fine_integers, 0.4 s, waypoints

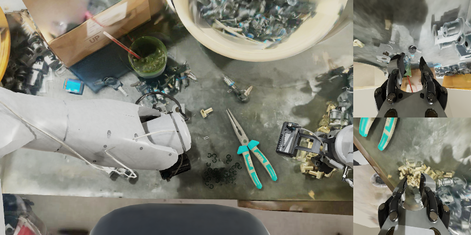R 323 -311 55, 4 14 -99, 97 -26 0, 32. L 380 71 46, 31 14 -94, -41 91 0, 34. Camera 193 -2 1144, 17 1 -98, 5 -100 0
32270,-31055,5506,-24235,-18537,-1712,3222,37967,7101,4608,-5862,27430,1045,3422

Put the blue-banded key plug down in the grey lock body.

31946,-30826,5197,-20478,-22876,-1320,2212,38091,7297,2090,-5868,27442,1043,3412
